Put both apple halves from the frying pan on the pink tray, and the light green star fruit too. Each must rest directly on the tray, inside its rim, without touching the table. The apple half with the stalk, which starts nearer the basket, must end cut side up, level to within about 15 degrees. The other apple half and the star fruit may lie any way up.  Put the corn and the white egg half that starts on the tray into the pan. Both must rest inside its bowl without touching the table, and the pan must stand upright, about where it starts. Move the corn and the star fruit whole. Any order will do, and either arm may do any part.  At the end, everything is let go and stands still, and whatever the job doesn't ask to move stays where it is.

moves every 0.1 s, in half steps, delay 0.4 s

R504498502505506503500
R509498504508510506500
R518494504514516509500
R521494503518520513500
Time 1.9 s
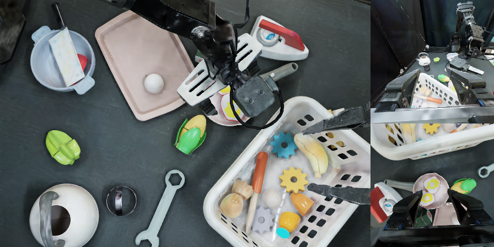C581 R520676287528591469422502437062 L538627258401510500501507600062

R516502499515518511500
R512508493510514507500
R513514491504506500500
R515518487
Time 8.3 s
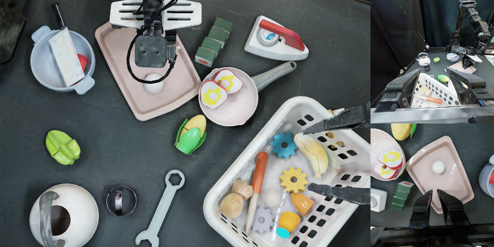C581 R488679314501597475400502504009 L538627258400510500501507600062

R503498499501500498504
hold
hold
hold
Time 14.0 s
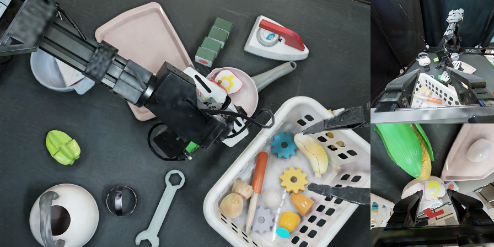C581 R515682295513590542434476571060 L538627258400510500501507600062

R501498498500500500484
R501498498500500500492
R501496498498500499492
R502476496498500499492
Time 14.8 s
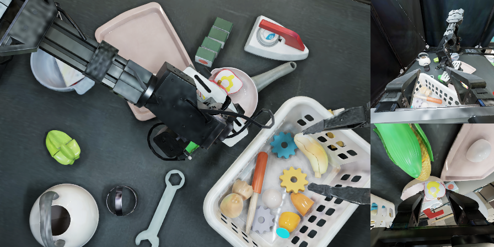C581 R515682295512590543434475571050 L538627258400510500501507600062

R472460518473440487490
R465484528467424487490
R459492531465418486490
R453496533465418486490
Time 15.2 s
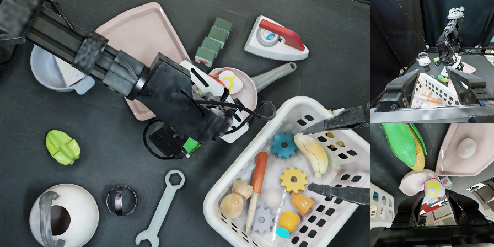C581 R512673295511590541431477568050 L538627258400510500501507600062

R449500534463420485490
R446500534463420485490
R448502535463418485490
R454504532463418485490
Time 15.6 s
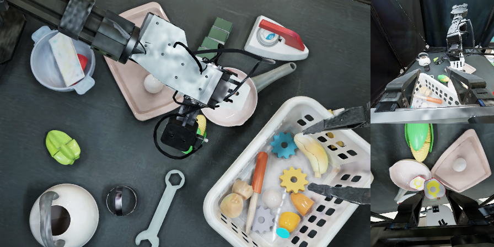C581 R506671300502596526405494532049 L538627258400510500501507600062

R458506529464418483490
R466508521464420483490
R470510517464420483490
R467522522473442487490
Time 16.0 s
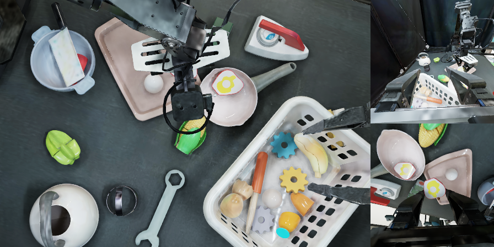C581 R497672306503600506402504481049 L538627258400510500501507600062

R460534528484464492490
R470548521493482497490
R481556513496492498490
R491552505
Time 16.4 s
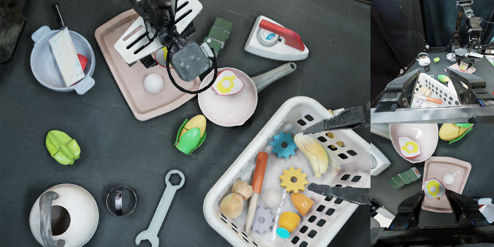C581 R491674310514598488423503437049 L538627258400510500501507600062

R492548503
R495530502
R495518502
R495512502
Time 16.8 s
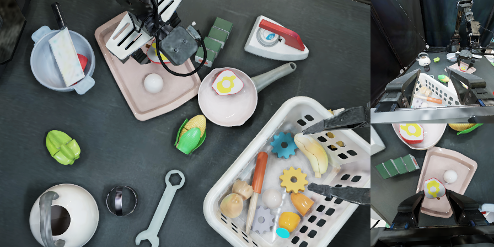C581 R487681314519597485430502428049 L538627258400510500501507600062

R495512502
R495510502
R496510503
R495508502
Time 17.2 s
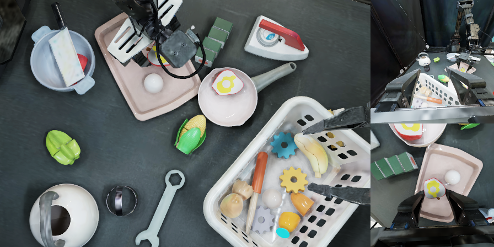C581 R487685314519597485431502428049 L538627258400510500501507600062

R495506502
R497504501
hold
hold
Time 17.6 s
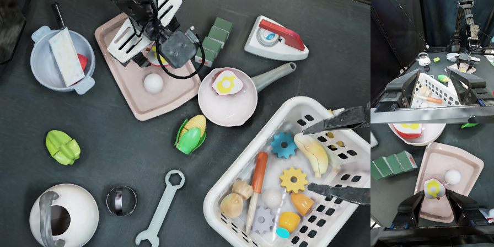C581 R487685314519597485431502428049 L538627258400510500501507600062

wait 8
R500500500499500502514
R500500500499500502510
R503498499500500500506
hold
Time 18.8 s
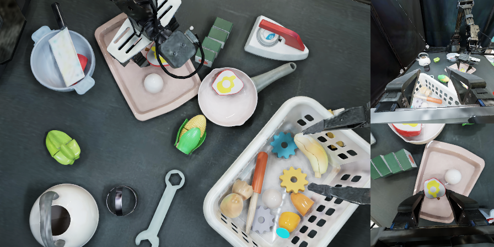C581 R486686314518597485431502428049 L538627258400510500501507600062

hold
R504496500
R503476499
R505454498
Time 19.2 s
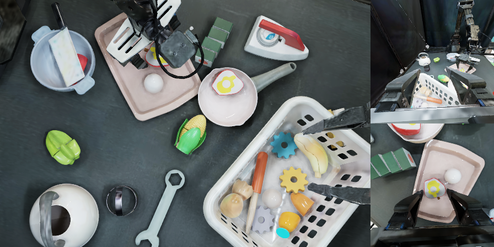C581 R486686314517597485431501428059 L538627258400510500501507600062

R533426482504504491500
R559410464509506485500
R596424437517514473500
R617442420522520466500
R615464419522520466500
R605472428522518468500
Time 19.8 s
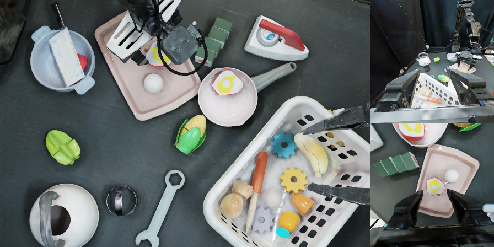C581 R488679314518597486431503428059 L538627258400510500501507600062

R578492452515512478500
R556512469508506488500
R539522483503502495500
R528526487
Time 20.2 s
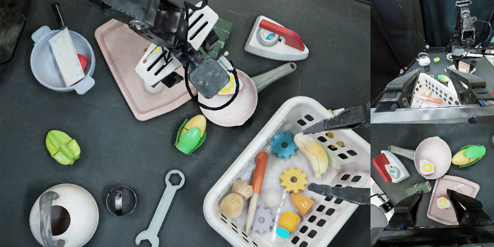C581 R506671302534594496427523435059 L538627258400510500501507600062

R519514489
R511500490
R509492491
R509490491
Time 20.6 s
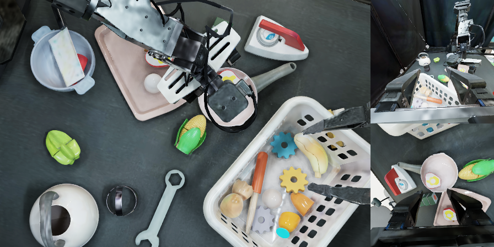C581 R515674298539592500427531439059 L538627258400510500501507600062

R506490492
R506490492
R506492492
R504492495
